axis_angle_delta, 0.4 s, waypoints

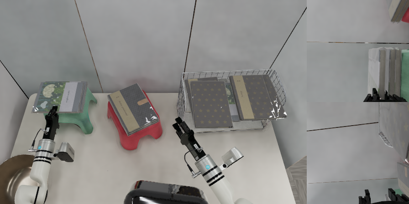R 395 -88 293, 85 51 12, 8 10 -99, 44. L 506 381 209, 100 0 -1, -1 0 -100, 12. Camera -2 3 1048, 54 -1 -84, -1 -100 0

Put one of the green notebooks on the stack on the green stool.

right position: -4.7 -12.5 -4.3; rotation: -0.11 0.15 -0.98 28.4; gripper: 4.4
left position: 0.0 0.0 0.0; gripper: 0.0
